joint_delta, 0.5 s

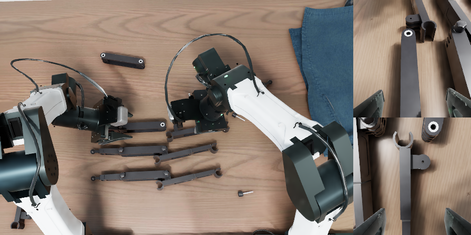R joints 29 110 78 -49 -19 -71, 318 -20 72, -2 35 -94, 98 18 5, 52. L joints 7 117 64 -48 53 105, 317 162 48, 1 -81 -59, -100 0 -1, 59. Camera 30 19 907, 34 1 -94, -2 -100 -2

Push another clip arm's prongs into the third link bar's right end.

R511540460553498516501 L474522483565503451501
